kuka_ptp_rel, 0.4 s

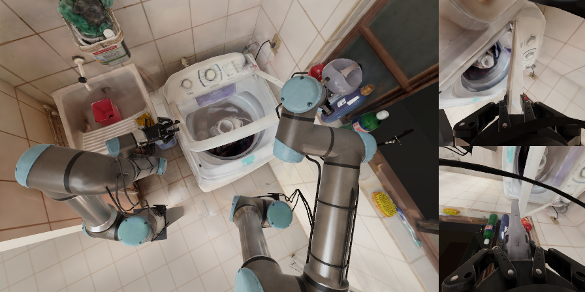R joints 77 -116 101 -108 -121 39, 391 -398 407, 33 -61 -72, 88 47 0, 62. L joints 75 -64 141 -225 -136 -285, 457 116 53, 39 -85 -37, 68 0 73, 34. Camera 102 -8 993, 24 -7 -97, -10 -99 5

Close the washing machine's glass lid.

R: GRIP(22.1)
L: PTP_REL {A1 2.81, A2 -1.67, A3 -5.40, A4 11.24, A5 -4.10, A6 -1.64}
L: GRIP(33.5)
